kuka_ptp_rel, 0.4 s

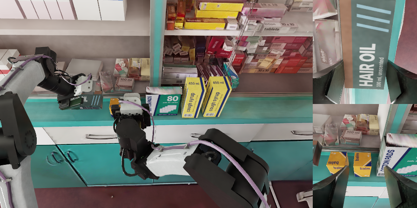R joints 53 122 66 56 52 -2, 422 67 1039, 100 2 -1, 2 -100 5, 61. L joints 9 130 113 -59 30 96, 506 290 981, 28 -47 -84, -95 -5 -30, 65. Camera -8 14 1591, 63 -4 -78, -2 -100 3

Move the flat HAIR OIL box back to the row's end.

R: GRIP(61.9)
L: PTP_REL {A1 -0.05, A2 0.26, A3 -1.02, A4 0.79, A5 0.10, A6 -0.13}
L: GRIP(60.4)
